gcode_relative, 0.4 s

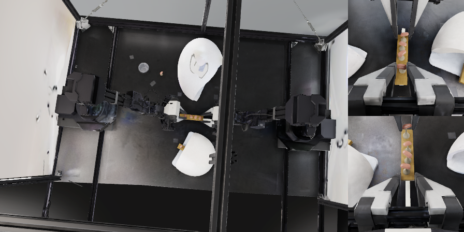R 3 -31 38, 2 80 -60, 100 0 2, 23. L 2 53 70, 1 -77 -64, -100 -2 0, 15. Camera -212 64 1488, 15 2 -99, 10 -100 -1

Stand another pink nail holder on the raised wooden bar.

T1 G91 G1 X0.0 Y0.0 Z0.0 A0.0 B0.0 C0.0 S0.0
T2 G91 G1 X2.3 Y-6.1 Z-6.1 A-0.2 B-0.1 C0.6 S0.0
